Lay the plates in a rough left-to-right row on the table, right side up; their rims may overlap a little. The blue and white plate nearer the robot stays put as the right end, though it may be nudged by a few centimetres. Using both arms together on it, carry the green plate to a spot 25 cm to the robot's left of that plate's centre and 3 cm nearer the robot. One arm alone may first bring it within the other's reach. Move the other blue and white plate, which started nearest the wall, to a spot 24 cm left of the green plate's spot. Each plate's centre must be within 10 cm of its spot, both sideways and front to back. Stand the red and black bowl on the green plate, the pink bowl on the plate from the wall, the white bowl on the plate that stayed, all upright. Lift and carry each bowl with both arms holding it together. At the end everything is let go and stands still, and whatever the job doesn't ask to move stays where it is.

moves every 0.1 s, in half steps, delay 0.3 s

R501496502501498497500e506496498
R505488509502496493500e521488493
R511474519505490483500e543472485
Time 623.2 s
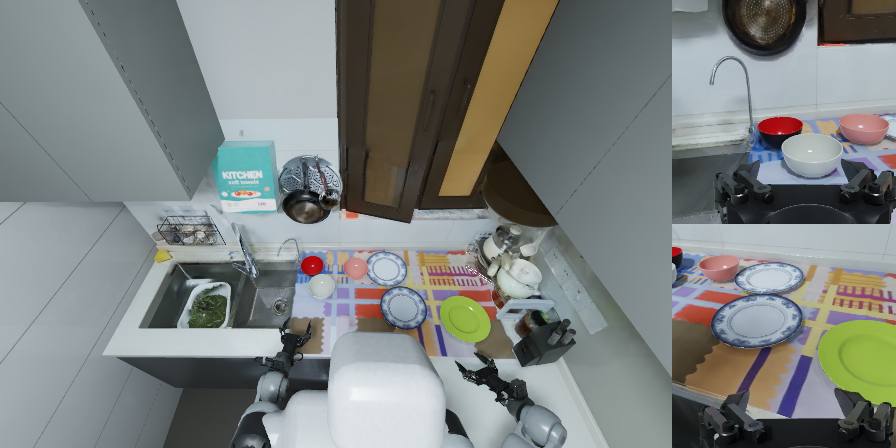C547 R618785334471558576594504533090e579764213 L456779373519524595598500480090e426761215

R509460531508484476500e566454477
R500450542509478471500e584438474
R483442553511472471500e601420479
R460434567515466471500e612404488
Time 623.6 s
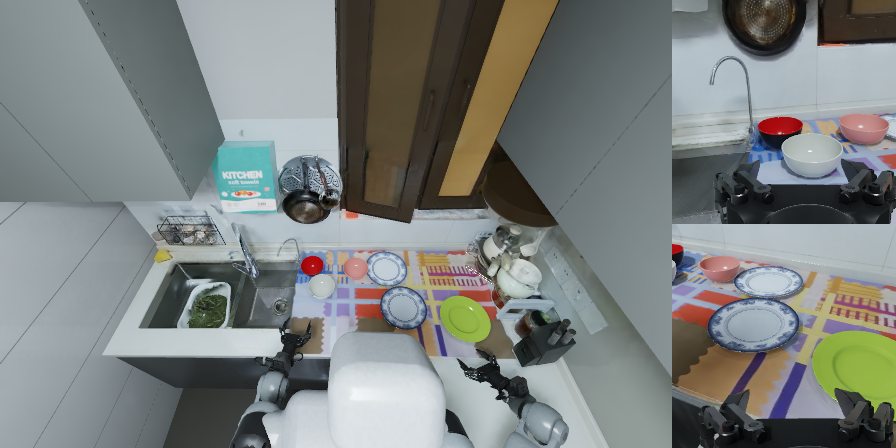C547 R620780337472557577593495537090e585760211 L456779373519524595598500480090e426761215

R429434574517462475500e621388500
R394438578517458483500e625376517
R359446575517456494500e624368539
R330458564515458505500e618366564
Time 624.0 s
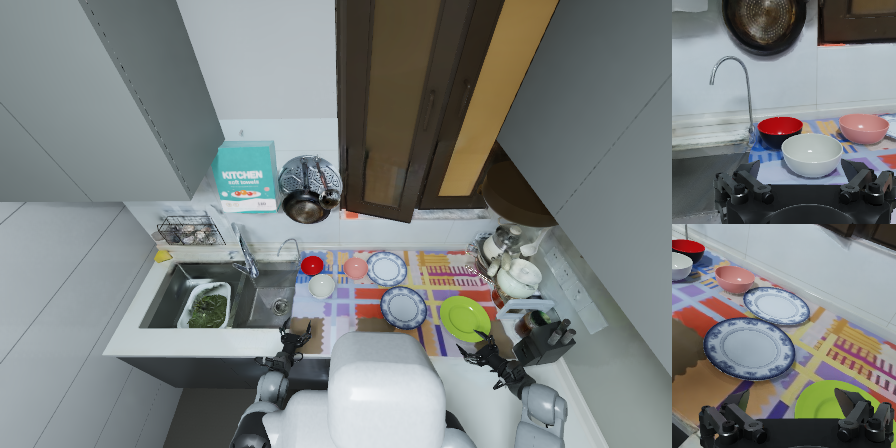C547 R616767350469553579582473551090e603744208 L456779373519524595598500480090e426761215

R305472550510460516500e608370589
R295488532503464527500e597380612
R296500517496470537500e582394635
R303516502486478543500e565414649
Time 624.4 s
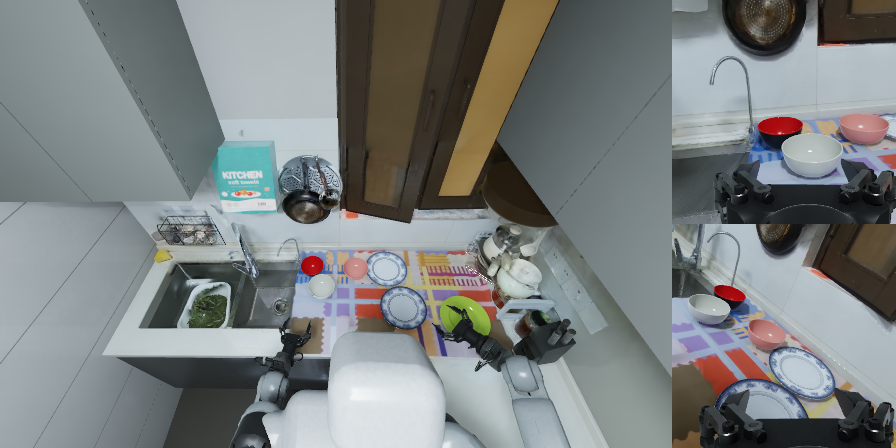C547 R589753366449540576567463565090e626720217 L456779373519524595598500480090e426761215

R318534490478486546500e548436659
R336546480470494547500e530458661
R358566472462500543500e514478659
R377578465458506538500e500498649
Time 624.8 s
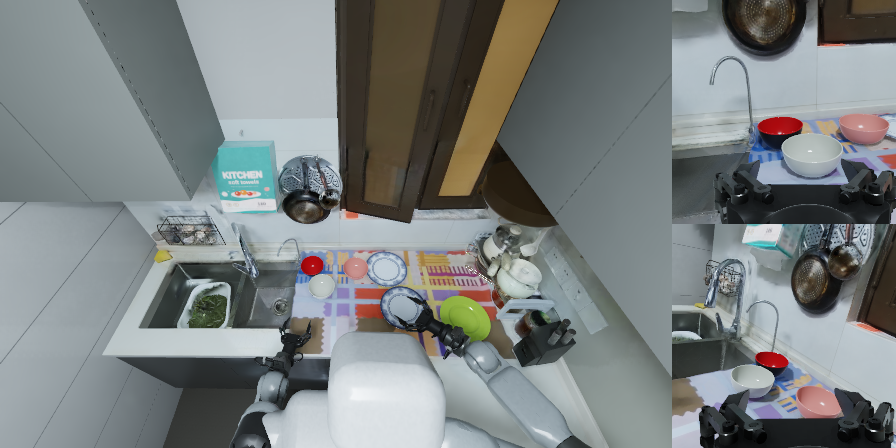C547 R552749372429522567565482574090e641701241 L456779373519524595598500480090e426761215

R396588458456508531500e489514636
R412590450457508524500e483522619
R430584453462510518500e478530599
R443576452465508515500e477530578
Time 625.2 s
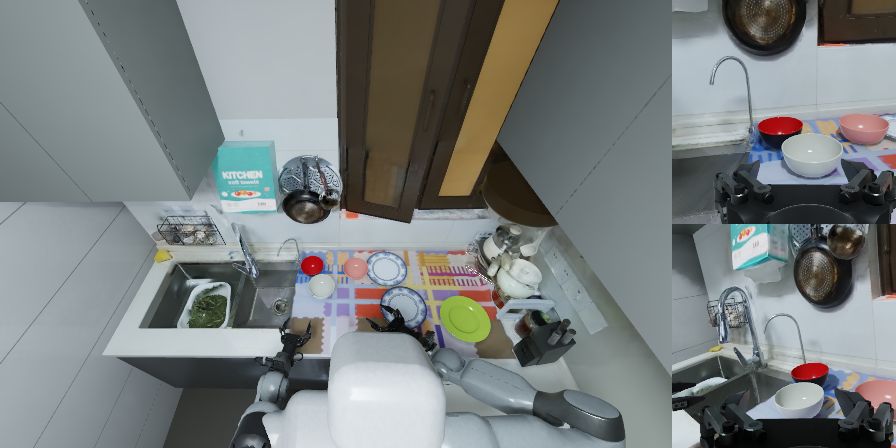C547 R528760369427516567569521570090e643697270 L456779373519524595598500480090e426761215

R458560460474506509500e482526557
R475538471484502503500e487516534
R486516484492500503500e495508515
R495504493
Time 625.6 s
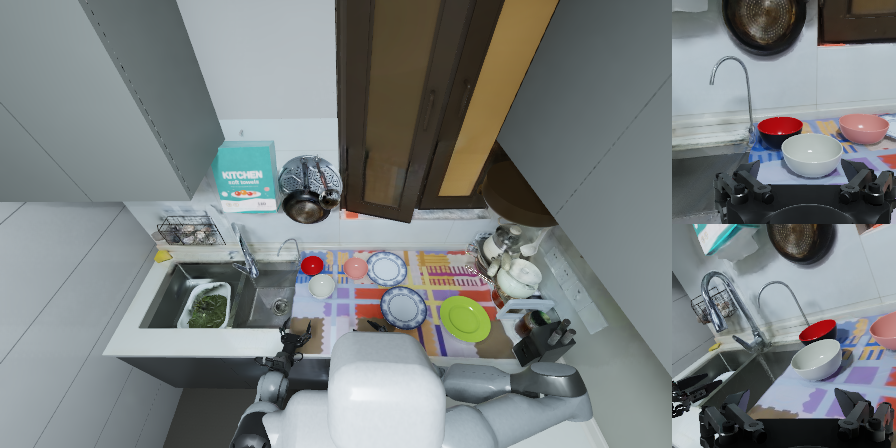C547 R516777362431525568570546554090e640702288 L456779373519524595598500480090e426761215

hold
hold
hold
hold
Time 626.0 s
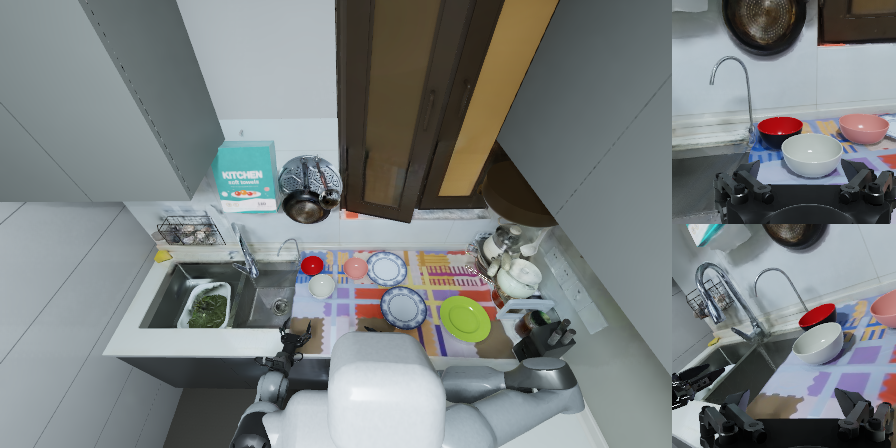C547 R515779359431527567570549553090e638704292 L456779373519524595598500480090e426762216

R487506530495508498493 L502508525494502496493
R476514559492516494493 L503514550489502493493
R452516591487522492482 L502518584485502488483
R440522612481528490486e426544620 L505524604479504484486e471556635
R425516624482528491478e405550623 L505526621478504485475e465548659
R424518627480530492485 L504530626478504485481
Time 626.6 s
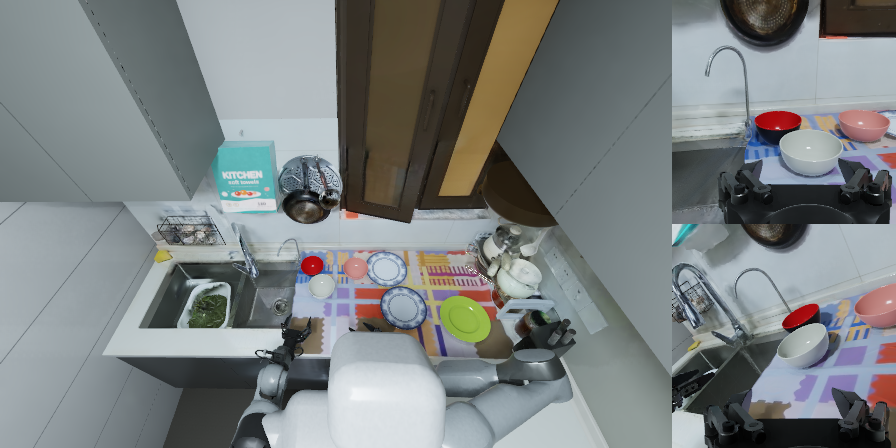C547 R514783371442535573578549538080e632707303 L457783381522531593598493479080e425768228

R425522629480532490468 L506536625477504483465
R422518634482532491475 L505540623475506483474e410474665
R425520630484530491478e361536585 L500546614474506486482e406454654
R430528625482530491490e356534568 L495550606477504489494
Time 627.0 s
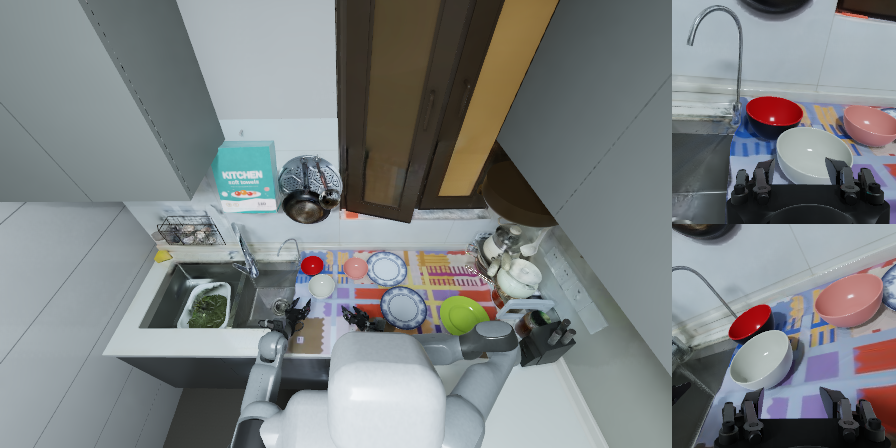C547 R505789393462550578588546513056e616714323 L458787403529541587595479478053e420775254

R446536587485524495495 L500550572482502491500
R459534557492516494500 L500546547487502494500e479472560
R479526524495506498500 L498530520493500498500e478480529
R488508508 L494512506
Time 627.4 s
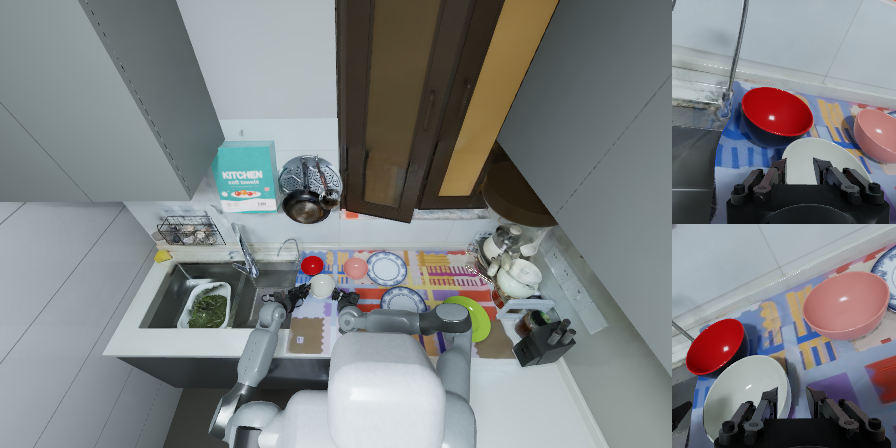C547 R494795418483562576591540487031e591719338 L460795424537550578591465479031e408770282

hold
hold
hold
R498522507 L506518511
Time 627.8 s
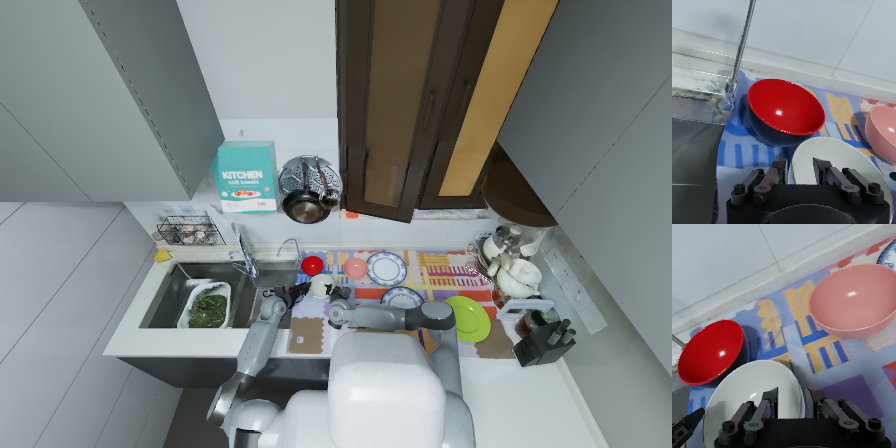C547 R490799423488565575590539481030e581722341 L459800428538553576591463481030e406767288

R497542516499502498500 L511536519499502498500
R500552517 L511548519e490484525
R495548515 L505546520e484480527
R499530509500500500470 L500530513499500503470
R499514503500500500470 L501514504500500500470
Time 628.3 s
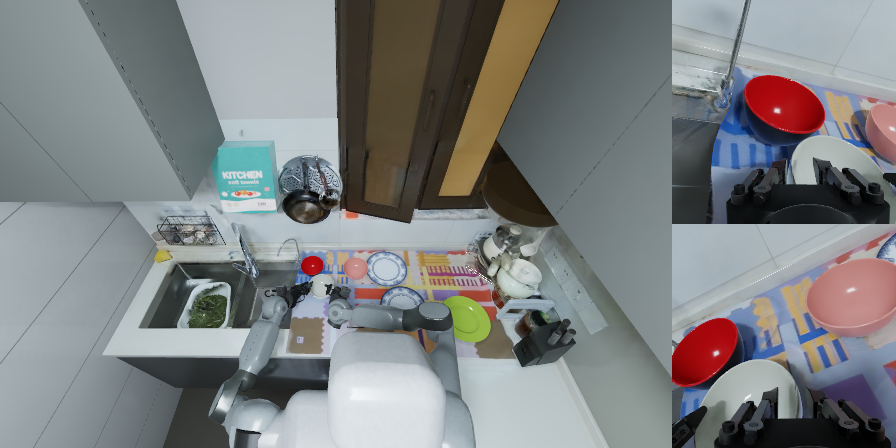C547 R490804425489565575590538480030e580724341 L461804431539552576590462480030e407766290

R498504501500500500481 L501502502500500500481
R501500502 L504502499500502500495e489490504
L504502499500502500495e489490504
L506502498500502500495
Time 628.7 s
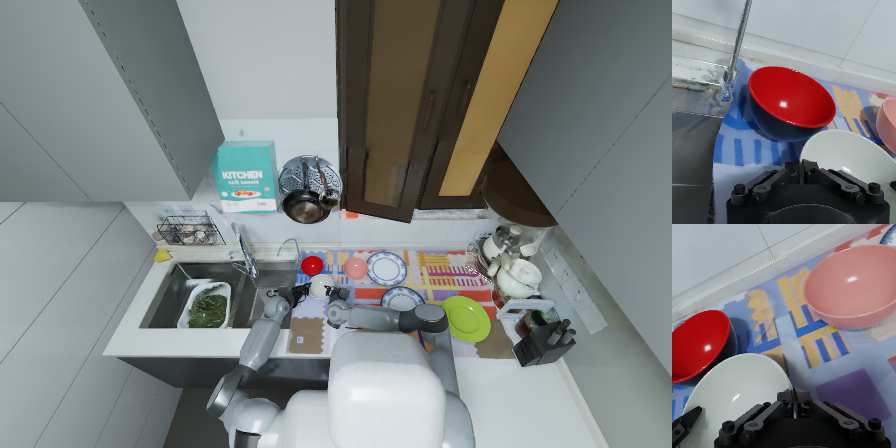C547 R490809427489565575590538480005e577727341 L461808433538553576591463481005e405764293

L504502499
L504500499
L504500499
hold
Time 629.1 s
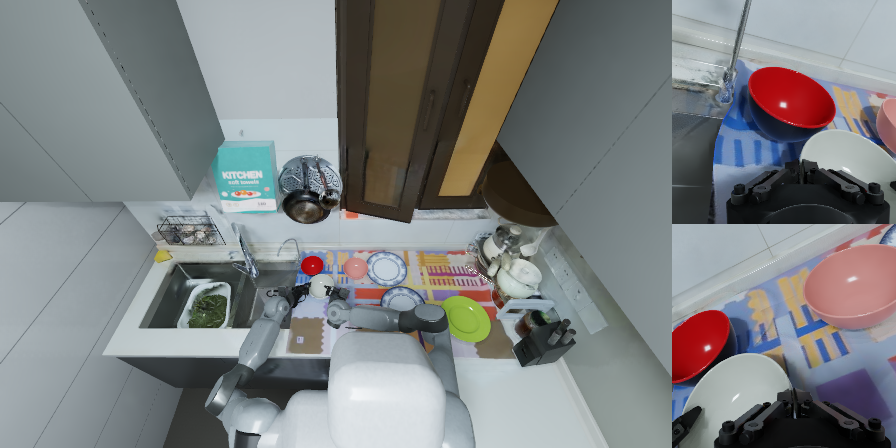C547 R490809427489565575590538480005e577727341 L461808433538553576591463480005e404763294

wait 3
R509476497 L513478495
R519454493 L523454494
R560446485502506499496 L566446489502506499495
R598452476503510501496 L602452483502510499495e504492524
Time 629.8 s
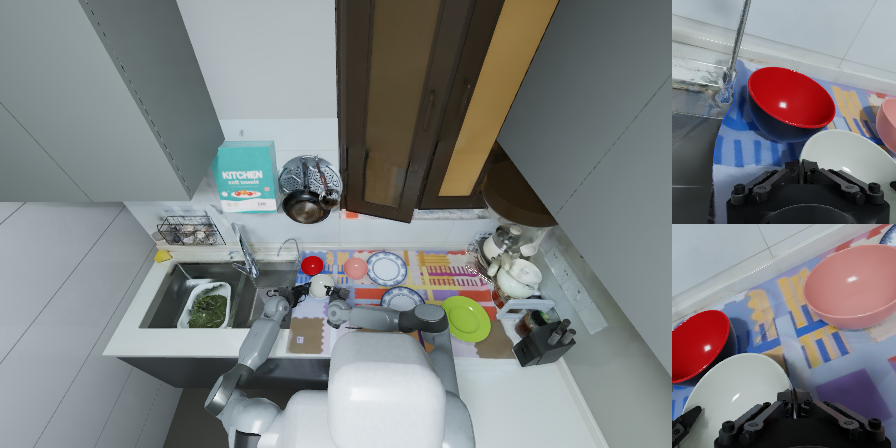C547 R490808426489565575590538480005e578726341 L461808433538553575591463480005e404763294

R624468467501510502496 L629468475502512499495e511494530
R630478465500512500496 L635478473502514499496
R633488463502512499496 L639488472502514499496
R633490463502512499496 L636490471502514499496
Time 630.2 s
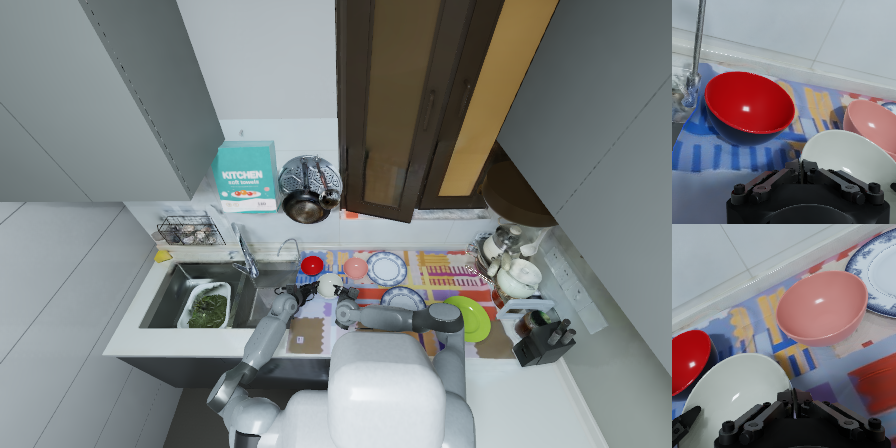C547 R504801422493566575589538476005e590721338 L476801430541554574590463477005e406763296

R633492462500512500496 L638492470502514499496e539500539
R633492462503512501496e593492420 L638492470502514499496e538494546
R633492463503512501496e588492412 L639492472500514500496
R633498462500514500496 L640496470499514498496
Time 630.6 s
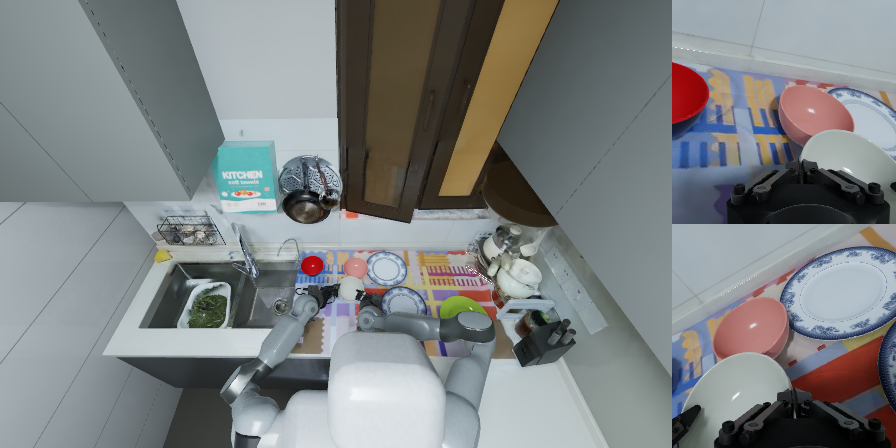C547 R530800414499566575587537468005e609717328 L502799424547553570588463469005e415766302

R633496462500514500496 L638496470499512498496
R631496462503512501496 L638496470499512498496e560490544
R632500460502512499496 L637500468502514499496e558482550
R630504460500514500496 L637504468502516499496
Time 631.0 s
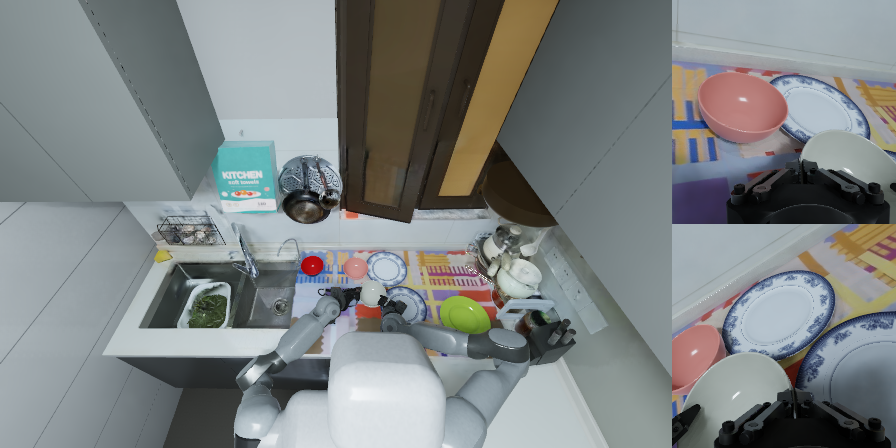C547 R556799406506566575584537461005e625714312 L529799419553553566585463462005e425766310

R614514464500514500496 L620516473500514500496
R597520470502512499496 L604522476500512500496
R555530483502508499496 L559532486500508500496e525480529
R521538493 L523540494e500480525
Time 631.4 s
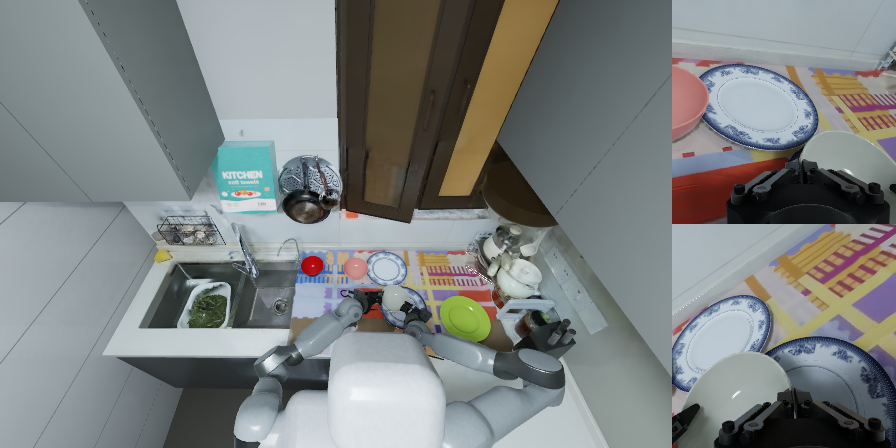C547 R581801399512566575580538454005e636710295 L555800414559553561581463454005e438764317

R501524502500500500526 L502526499500502500526
R499510503500500500526 L499510498500502500526
R497498503500500500521 L498498505500500500521
R496498501500500500506 L493498509501498502505e495492510
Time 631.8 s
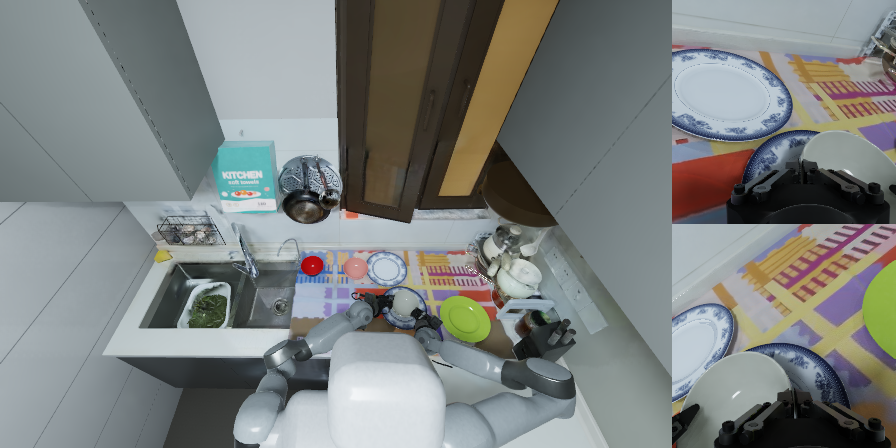C547 R591807395515565574578538451007e638709290 L566806411562553558578462450007e444761322

Re501508496 L491498512e495492510
Re501508496 L490498514
L493500509
L496500506
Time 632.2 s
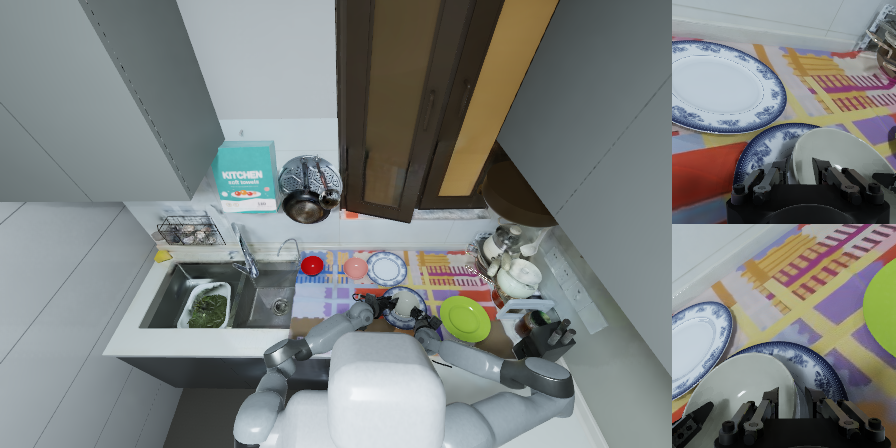C547 R591807396515565574578538451030e638710290 L567807410563553557577461450029e444761322

L497498503
hold
hold
hold
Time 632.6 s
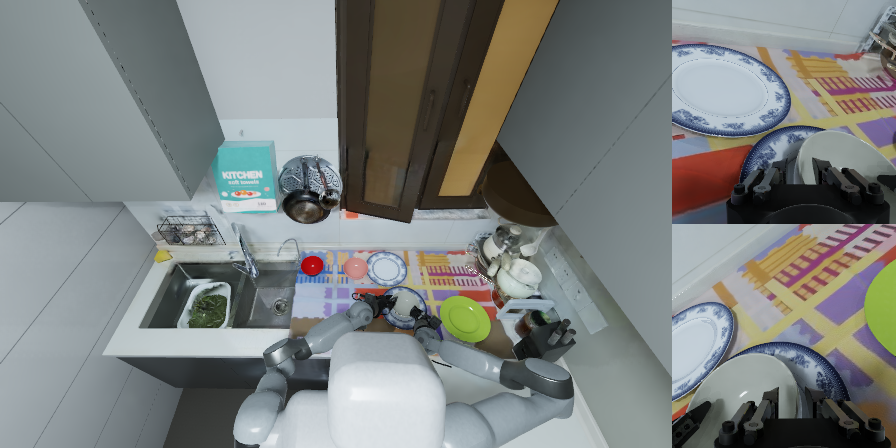C547 R590807396515565574578538451030e638710290 L566807411562553557578462450029e443761323

hold
R498472488 L496488495
R496446476 L490474491
R524446466499486479500 L485456482497500497500
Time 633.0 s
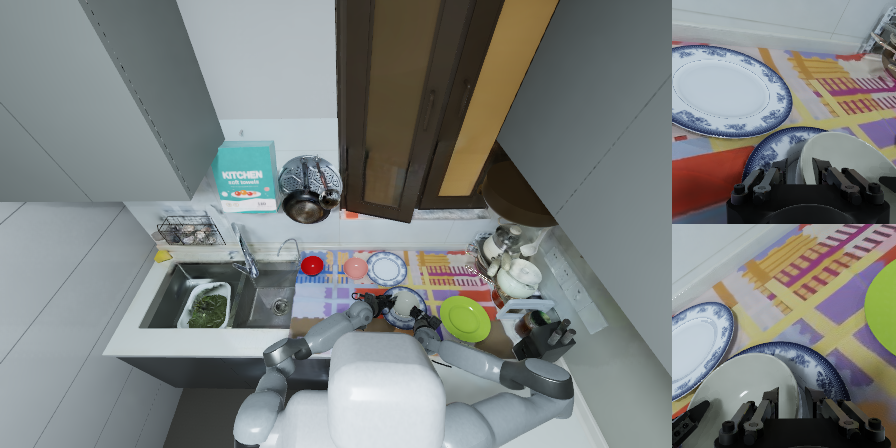C547 R590807396515565574578538451030e638710289 L566807411562553558578462450029e443760323

R554462455497472456500 L484446474495502493500e458488506
R576490445493468445500 L484450455484504484500e446488502
R576504445493466443500 L486458441476508479500
R579510447493466443500 L487464439472508474500
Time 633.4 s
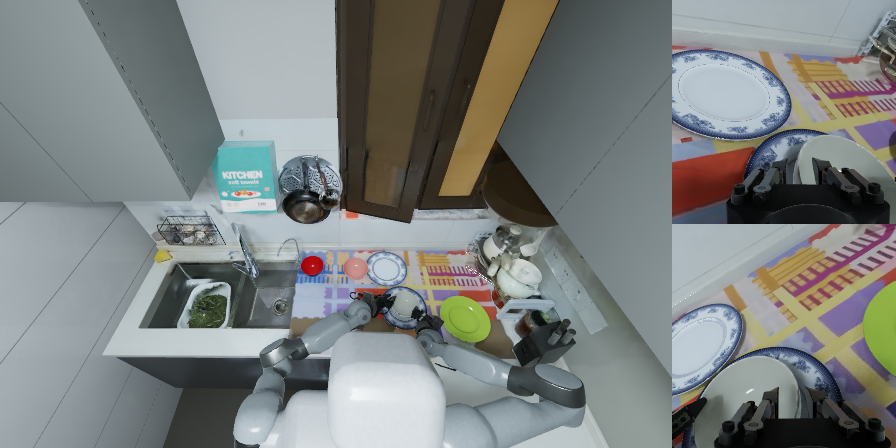C547 R592799391516564575586528457030e640706284 L563801408563553557578461451029e439760322

R580512444493466443500 L487468439469508473500
R579514442491466444500 L484472438467508473500e449492486
R579516442490466442500 L485470440469508473500e446486492
R582516443492466441500 L484472442472508474505
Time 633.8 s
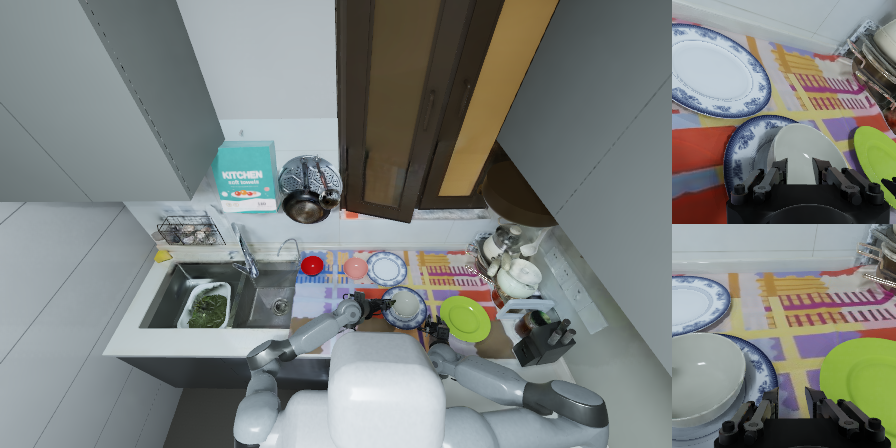C547 R606798382521559578598488482030e643701272 L560794397573552544568441457029e429759321

R583518441490468442500 L489474438470508475505
R584518438490468442500 L487476439467508473505
R583516441491466444500 L486476441469508473500e457486487
R585520440490466442500 L483482445470508475500e455480493
